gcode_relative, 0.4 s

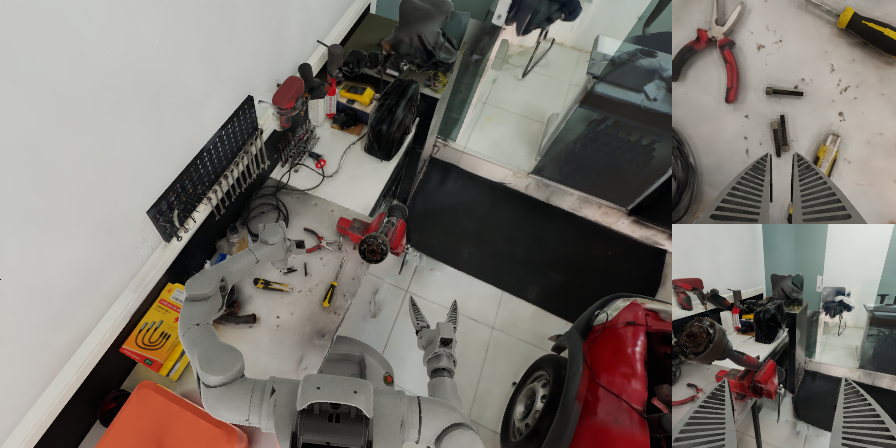R 359 -263 389, 94 -1 -35, 0 -100 1, 119. L 560 245 82, 11 1 -99, -96 -28 -11, 23. Camera -91 8 1562, 50 3 -86, 10 -99 2

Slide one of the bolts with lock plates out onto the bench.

T1 G91 G1 X0.0 Y0.0 Z0.0 A0.0 B0.0 C0.0 S119.0
T2 G91 G1 X6.3 Y-49.7 Z52.8 A-1.0 B-2.6 C-15.9 S24.8
